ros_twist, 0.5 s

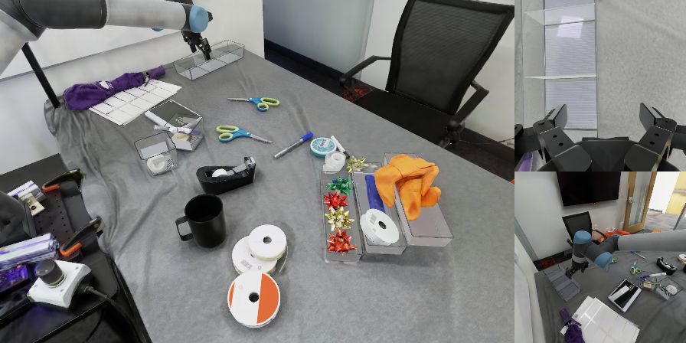R 797 463 106, 25 18 -95, 17 -98 -14, 83. Camera 265 -725 609, 40 62 -68, 81 -58 -5

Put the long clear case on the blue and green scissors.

twist: {linear: {x: 0.017, y: 0.022, z: -0.050}, angular: {x: 0.00, y: 0.00, z: 0.03}}
gripper: {position: 0.040}
